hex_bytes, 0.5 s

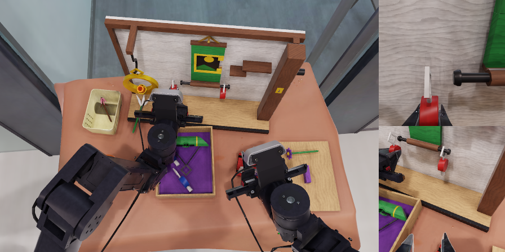R 129 663 192, -28 42 86, 95 -2 31, 25. L -48 731 382, 11 13 99, 99 -1 -10, 14. Camera 813, -1 93 37, 100 1 0

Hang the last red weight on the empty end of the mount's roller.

800800800800800800AFD80587C83280485A808FFF
